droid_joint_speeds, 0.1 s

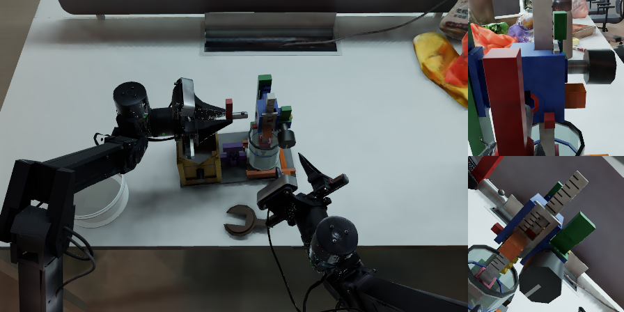R joints 36 89 31 59 19 -40, 381 -83 179, 95 32 -3, 27 -73 63, 49. L joints -11 127 83 41 69 8, 492 47 171, 17 -99 -2, -98 -17 -4, 18. Camera -4 -5 852, 51 4 -86, 6 -100 0

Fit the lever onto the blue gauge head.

[0.07, 0.26, -0.04, 0.40, 0.18, -0.13, 0.43, -0.05, 0.02, 0.02, 0.01, -0.04, -0.01, 1.00]
